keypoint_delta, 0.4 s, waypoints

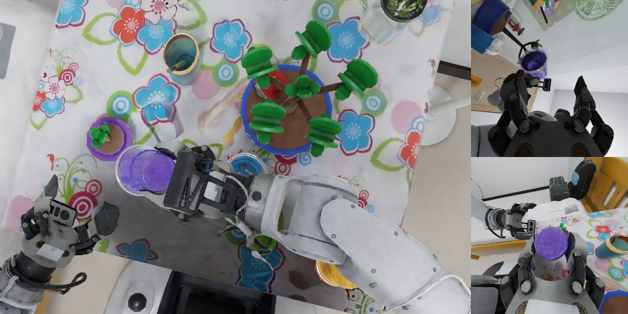R -106 641 20, -94 24 25, 29 13 95, 59. L -208 669 -16, 62 -15 77, -69 -58 44, 89. Camera 849, 2 100 6, 100 -2 0

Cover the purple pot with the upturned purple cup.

R451476519517552509519544495 L498499502497500502503504498
